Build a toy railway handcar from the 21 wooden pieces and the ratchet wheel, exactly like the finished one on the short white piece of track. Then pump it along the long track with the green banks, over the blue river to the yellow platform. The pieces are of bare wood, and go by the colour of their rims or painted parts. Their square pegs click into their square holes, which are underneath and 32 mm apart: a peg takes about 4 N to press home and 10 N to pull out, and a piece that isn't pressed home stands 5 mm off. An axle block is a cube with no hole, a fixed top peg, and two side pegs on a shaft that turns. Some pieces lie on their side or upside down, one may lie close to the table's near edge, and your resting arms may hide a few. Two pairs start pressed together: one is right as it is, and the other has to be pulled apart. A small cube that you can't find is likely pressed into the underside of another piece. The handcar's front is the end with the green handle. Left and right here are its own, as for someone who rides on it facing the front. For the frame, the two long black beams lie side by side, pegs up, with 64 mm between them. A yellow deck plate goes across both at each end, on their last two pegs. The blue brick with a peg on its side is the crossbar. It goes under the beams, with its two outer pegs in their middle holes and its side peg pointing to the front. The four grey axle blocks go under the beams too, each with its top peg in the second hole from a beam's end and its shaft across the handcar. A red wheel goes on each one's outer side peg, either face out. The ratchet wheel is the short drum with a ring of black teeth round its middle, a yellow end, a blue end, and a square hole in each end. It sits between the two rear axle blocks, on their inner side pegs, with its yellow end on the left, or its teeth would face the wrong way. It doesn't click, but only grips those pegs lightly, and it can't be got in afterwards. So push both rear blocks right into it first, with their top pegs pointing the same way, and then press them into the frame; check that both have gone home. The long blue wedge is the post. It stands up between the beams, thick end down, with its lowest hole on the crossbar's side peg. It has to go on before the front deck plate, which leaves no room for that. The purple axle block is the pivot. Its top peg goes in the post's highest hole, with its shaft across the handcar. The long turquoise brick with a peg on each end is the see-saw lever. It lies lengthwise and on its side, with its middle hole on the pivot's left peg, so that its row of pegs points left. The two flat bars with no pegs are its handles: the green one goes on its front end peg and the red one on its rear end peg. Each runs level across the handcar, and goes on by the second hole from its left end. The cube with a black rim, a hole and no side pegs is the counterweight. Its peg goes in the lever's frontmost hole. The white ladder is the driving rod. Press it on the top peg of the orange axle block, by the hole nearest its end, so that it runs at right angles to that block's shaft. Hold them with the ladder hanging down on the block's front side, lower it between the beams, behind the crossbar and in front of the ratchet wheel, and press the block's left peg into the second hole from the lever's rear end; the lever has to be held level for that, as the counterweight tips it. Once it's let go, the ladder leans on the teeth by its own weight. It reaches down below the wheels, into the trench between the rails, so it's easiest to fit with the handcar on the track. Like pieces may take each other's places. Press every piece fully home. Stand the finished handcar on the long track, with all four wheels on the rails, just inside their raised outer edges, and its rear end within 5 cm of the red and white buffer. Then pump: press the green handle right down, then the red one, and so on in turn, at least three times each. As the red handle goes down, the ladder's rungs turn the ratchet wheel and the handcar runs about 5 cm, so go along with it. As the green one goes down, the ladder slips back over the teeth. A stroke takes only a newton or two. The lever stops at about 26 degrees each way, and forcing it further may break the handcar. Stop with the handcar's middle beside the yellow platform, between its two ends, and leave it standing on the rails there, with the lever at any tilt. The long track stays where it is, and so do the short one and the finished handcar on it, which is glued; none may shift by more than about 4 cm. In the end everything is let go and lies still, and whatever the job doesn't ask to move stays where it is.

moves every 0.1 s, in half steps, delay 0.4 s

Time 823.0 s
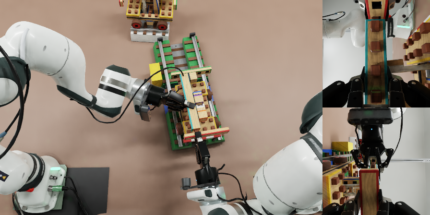C569 R533706307484500599499400500032e593606278 L532706330594498466502600499032e407610320

hold
hold
R502498502
hold
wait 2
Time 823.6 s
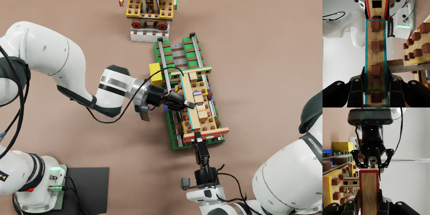C569 R533706307484500599499400500032e593606278 L532706330594498466502600499032e407610320

R502500504
R502500504
R502500506
R502500506
R500500506
R500500508
R500500508
R500500510
R500500510
R500500510
R500500510
R500500510
R500500510
R500500510
R500500508
R500500508
R500500508
R500500508
R500500506 L500500496
R500500506 L502500494
L502500492
L502500492
L502500492
L502500490
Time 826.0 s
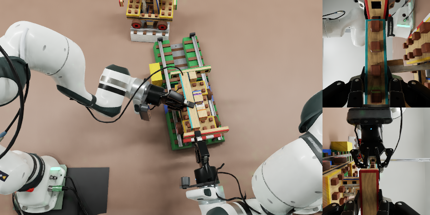C569 R533706308484500599499400500032e593606278 L532706331594498467502600499032e407610320

L502500490
R502500500 L502500492
L500500494
R502500498 L500500494
R502498496 L500500496
R500498496 L500500496
R500496496 L500500496
R500496496 L500500496
R500496496 L500500496
R500496496 L500500496
R500496496 L500500496
R500496496 L500500496
R500496496 L500500496
R500496496 L500500496
R500496496 L500500496
R500496496 L500500496
R502496498
R502496498
R504496498
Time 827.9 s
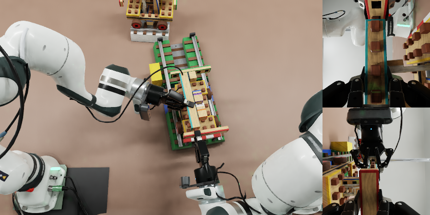C569 R533706308484500599500400500032e593606279 L531706331594498467502600499032e407610320

R504496500
R504496500
R504496502
R504496502
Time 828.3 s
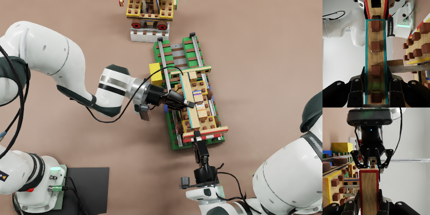C569 R532706307483501599500400501032e593606278 L532706331594498467502600499032e407610320

R504498502
R504496502
R504496502
R504496502
R504498500
R502500496 L498500506
R502500496 L498500508
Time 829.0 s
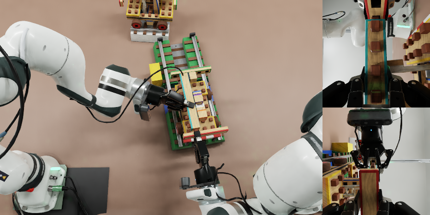C569 R532705307483500599499400500032e593605278 L532706331594498466502600499032e407610320

R502500496 L498500508
R502500496 L498500508
R502500496 L498500508
R502500496 L498500508
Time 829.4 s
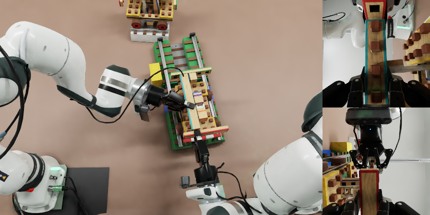C569 R533705308484500599500400500032e594605278 L532706330594498466502600499032e407610320

R502500496 L498500508
R502500496 L498500506
R502500496 L498500506
R502500496 L498500506
R502500496 L498500506
R502500496 L498500506
R502500496 L498500506
L498500506
L498500504
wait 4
R494502500
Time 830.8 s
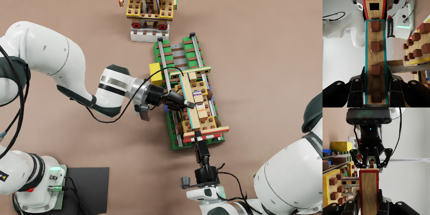C569 R533705307484500599499400500032e594605278 L532706330594498466502600499032e407610320

R492502500
R492502500
R492502500
R492502502
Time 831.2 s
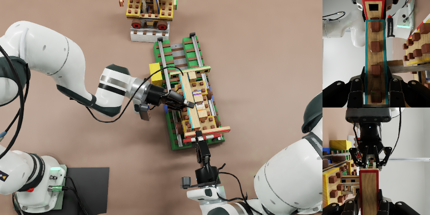C569 R534705307485500599499400500032e594605278 L531706331594498466502600499032e407610320

R490502502
R490504504
R490504504
R490504504
R488504504
R488504504
R488504506
R492504506
R494504506
R494504504
R494504506
R494504506
R494504506
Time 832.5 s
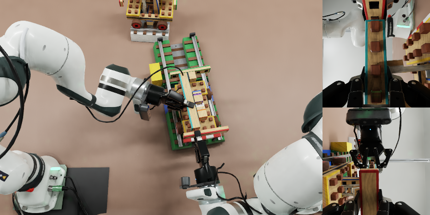C569 R533705308484500599500400500032e594605278 L531706331594498466502600500032e407610320

R494504506
R494504504
R496504504 L502500496
R496504504 L502500496
R498504504 L502500494
R498504504 L502500494
R498504504 L502500494
R498502504 L502500494
R498502502 L502500494
R500502502 L502500494
R500502502 L502500494
R500502502 L502500494
R500502502 L502500494
R500502502 L502500494
L502500494
R500504502 L502500494
R502504502 L502500494
R502504502 L502500494
R502504502 L502500494
R502504502 L502500494
R502504502 L502500494
R502504498
R504506496 L500500506
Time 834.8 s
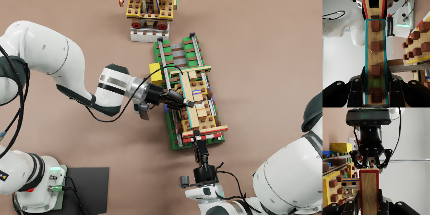C569 R532705308483500599500400500032e594605278 L531706332594498467502600500032e407610320

R504506496 L500500506
R504506496 L500500506
R504506498 L500500506
R504506498 L500500506
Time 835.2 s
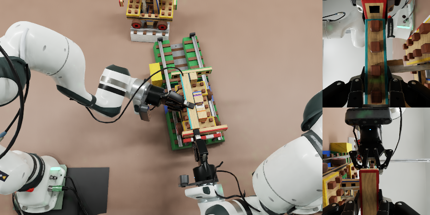C569 R532705309484500599500400500032e593605279 L531706330594498466502600499032e407610320

R504506498 L500500504
R502504498 L500500504
R502504498 L500500504
R502504498 L500500504
R502504498 L500500504
R502504498 L500500504
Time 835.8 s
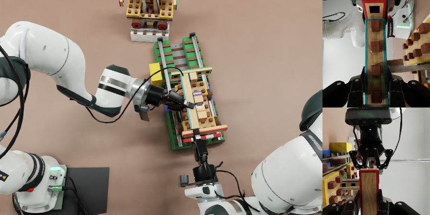C569 R532705309484500599500400500032e593606279 L531706330594498466502600500032e407610320

R502504498 L500498504
L500498504
L500498504
L500498504
L500498504
L500498504
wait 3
R502500502 L500498500
R502498504
R502498510 L502498496
R502498514 L502498492498502500490
R502498520500502500490 L504498488
R502498526 L506498484498504500490
R504498532500506500490 L506500480
R504496536500508500490 L508500476498506500490
R504496538498508500490 L508500476498506500490
R504496538496506500490 L508500474500508500490
R504496534 L508500474500508500490
R502496536496500500490 L508500474500508500490
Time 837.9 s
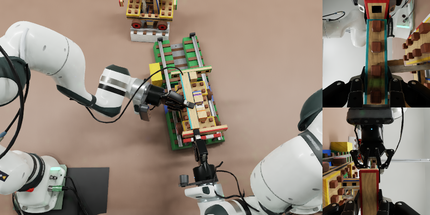C569 R532706309484500599499400500032e592606279 L531707331594498466502600499032e407610320

R502496534498500500490 L508500474500508500490
R502496534500498500490 L508500474500508500490
R502496534502500500490 L508500472500508500490
R504496534 L508500472500508500490
R502496530 L506500480500506500490
R502496526 L504500486
R502496526500500500490 L504498486
R500496522 L502498492502504500490
R500498518 L502498498
R500498518
R498498514 L500498504
R498498512500498500490 L498498510502502500490
R498498512 L498498510
R498498512 L498498510
R498498512 L498498510
R498498512 L498498510
R498498512 L498498510
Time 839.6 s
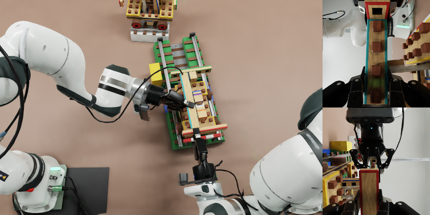C569 R532706310485500599499400500032e592606279 L531707331594498466501600498032e407610320

R498498510 L498498508
R500498508 L500498506
R500498504
hold
R500496498 L502498496
R500496498 L502498496
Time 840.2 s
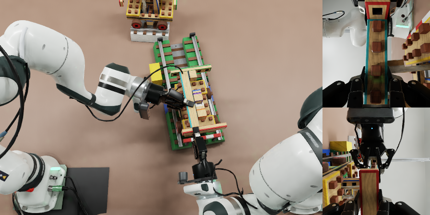C569 R532706311485500599499400500032e592606280 L531707332594499466501600499032e407610320

R500496498 L502498496
R500496498 L502498496
R500496498 L502498496
R500496498 L502498496
R500496498 L502498496
R500496498 L502498496
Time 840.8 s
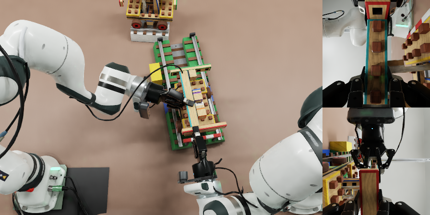C569 R532706312484500599499400500032e593606280 L531707333594499466501600499032e407610321

R500496498 L502498496
R500496498 L502498496
R500496496 L500498502
R500496494500498500490 L498498506500498498490
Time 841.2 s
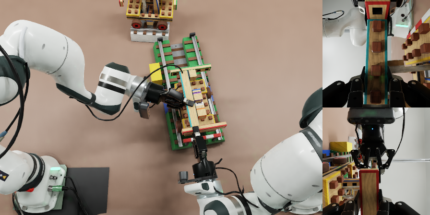C569 R532706312484500599499400500032e593606280 L531707332594499466501600499032e407610321

R498498492 L498498512
R498498490 L496496518502496498490
R498498490 L496496522
R498498488 L494496524
R498498488 L494496522
R498498488 L494496522
R498498488 L494496522
R498498488 L494496524
R498498492 L496498518
R500498494 L498498512
R500498494 L498498510
R500498498 L500498504500498498490
R500496500 L500498500
L500498498
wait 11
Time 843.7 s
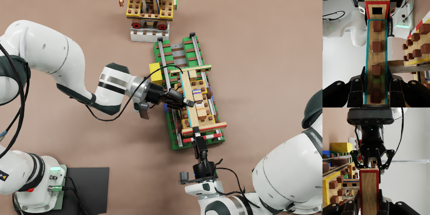C569 R532706311483501599499400500032e594605280 L531707332594498466501600499032e407611321

hold
hold
hold
R500498502500502500518 L502500500500502500540
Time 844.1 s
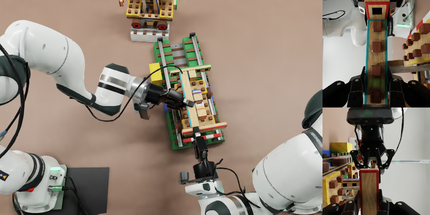C569 R532706311483500599499400500032e594605280 L531706332594498466502600499032e407611321

R500498502500502500518 L502500500500502500540
R500498502500502500518 L502500500500502500540
R500500502500502500510 L500506504502500504531
L498512508502500506519
L498512508502500506506
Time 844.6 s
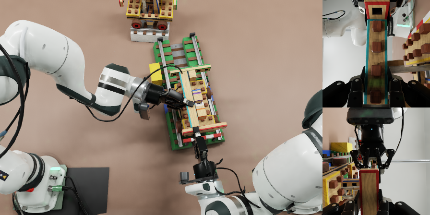C569 R532706311483500599499400500036e594605280 L531706332594497466503600499037e407611321

L498512506
L500510504
L500506500
L500504498
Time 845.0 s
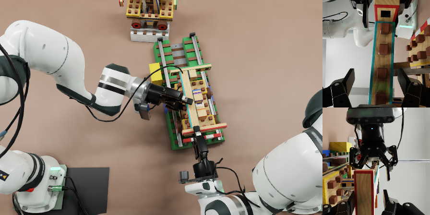C569 R532706312483500599499400500049e594605280 L531705331594496466504600499073e406611321

hold
hold
hold
R504502480 L476500506
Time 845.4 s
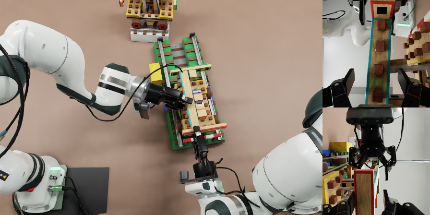C569 R532706312483500599499400500049e594605280 L531706332594498467502600500073e406611321

R508502462 L452502514496500500500
R512480454496498502500 L422494526
R518456450492500506500 L396486532
R520408466482502514500 L404434524
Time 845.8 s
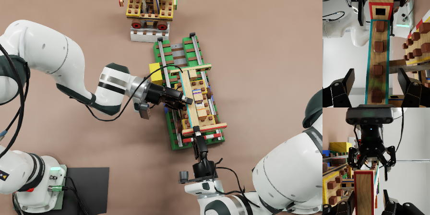C569 R531705312483500599499400500049e594605280 L531706332594498466502600500073e406610321

R520366486474502520500 L422384514
R520344508458502534460 L456348506516498500500
R528336522448504546460 L480334498536498502500
R540362528442508556460 L496364500562498504460
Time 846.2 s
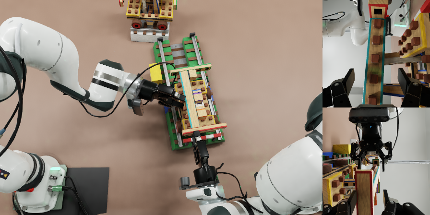C569 R532704306482503598501400503049e598603277 L523707337594499465501600500073e403609320

R544390528438512560470 L504404506580498506460
R542432526434518560487 L508446512590502506460
R538468518428522556493 L514472520596506504460
R530496514424528552500 L522488528598512502461
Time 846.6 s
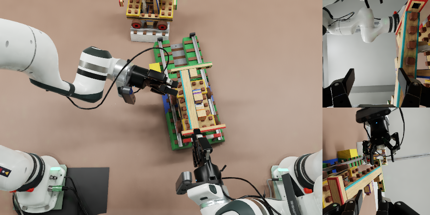C569 R530687304483525595515405527021e627593267 L518688342594500466503600509072e396600309

R524508510420530548500 L528492534598516502470
R522514506420536544500 L532496534596520504486
R522514504420538540500 L534496534596524506500
R522514500420542536500 L534498532594528506500
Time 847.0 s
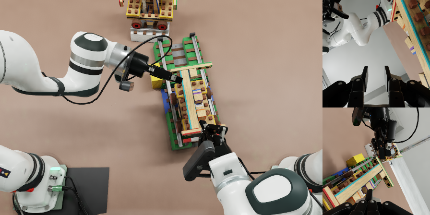C569 R534674308480550584544428553000e658595257 L519677344593520470498586552022e391594293

R520514498420544532500 L536500532594532508500
R518512498420548526500 L536504532592536508500
R514508496420550522500e508498534 L536508534590538510500
R510506496422550516500e496494534 L538512536586542512500
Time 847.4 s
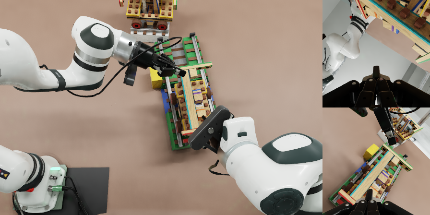C569 R535674311478575563568465565000e666597261 L522676350590537476502550587000e391594291

R510506496426550512500 L542516536584546514500
R512508500432548504500 L546522538582550516500
R512512500436544500500 L548524540580552516500
R506526498446536496500 L548528540576556518500
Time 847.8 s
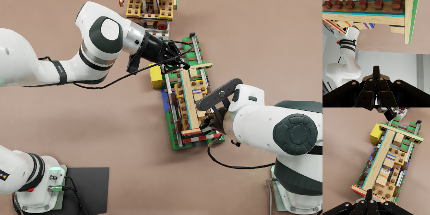C569 R537675312477591535585501553000e669597265 L525674355583554484516504599000e392594290

R500540496454530492500 L548532540574558520500
R496552492468520490500 L548534540570562524500
R492556488478512490500 L548538540568564526500
R490546486486508490500 L546544540564564528500
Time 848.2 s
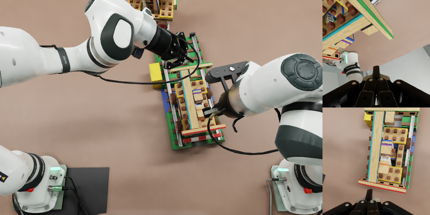C569 R540675314475596510593521530000e670597268 L528674361574568494539465585000e394595292

R490534484488506494500 L544550540560564528500
R490524484490506496500 L538578532544552524500
R492518484490506496500 L532604524530540518500
R492518484490506496500 L524614516514526512500
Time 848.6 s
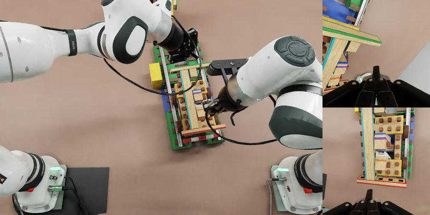C569 R541679315476597500595523520000e667596270 L532675366563578503566445551000e398597297

R492518484490506496500 L516614510506516508500
R494518488492506496500 L510598506500510504500
R496514492494504496500 L506584502500508504500
R496506496 L502564500500508504500
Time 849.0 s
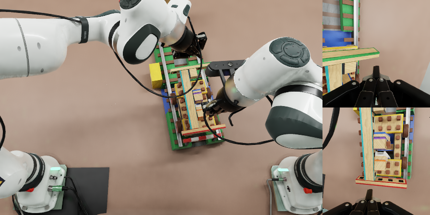C569 R540680315477597500595523520000e666595271 L536682370555583510580444520000e403600302

L500548496498506504500
R498494502 L498538496498506504500
R498492502 L496532496498506504500
R500494502 L496532496498506504500
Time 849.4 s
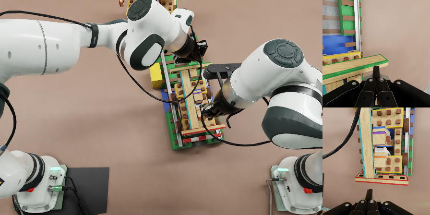C569 R540683313479598497596522517000e665595272 L538692371555583510581444517000e407603306

L496532496498506504500
L498530496498504504500
R504502498 L500524496
R504502498 L502514496
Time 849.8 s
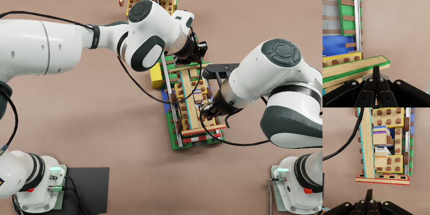C569 R539683313478598496596522517000e664595273 L538694371555583510582444516000e407603307

R504500500 L502504498
L502496500
L502492500
L502492500
